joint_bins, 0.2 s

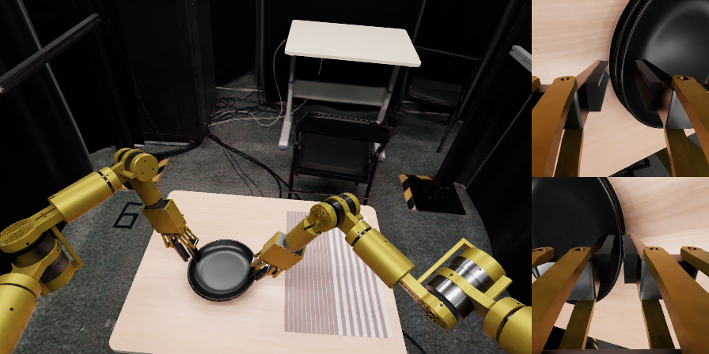R joints -25 99 57 -32 37 74 50, 508 83 56, 14 39 -91, -16 -90 -41, 8. L joints 10 63 -16 -48 -93 85 -24, 550 287 55, -7 -33 -94, -16 -93 34, 29. Camera -26 43 942, 74 3 -68, 8 -100 4

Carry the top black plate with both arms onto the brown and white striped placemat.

129 129 129 130 128 127 127 0 128 128 128 128 128 128 128 84
